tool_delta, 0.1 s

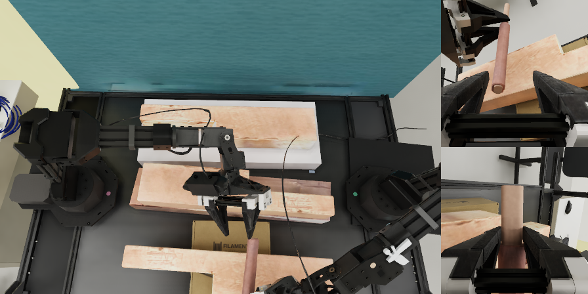R 59 687 -95, -74 61 -28, -63 -78 -3, 23. L 34 640 51, 10 44 -89, -86 48 14, 49. Camera 915, 0 94 35, 100 0 0

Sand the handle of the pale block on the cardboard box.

R501512503497500498477 L508487501499513514499
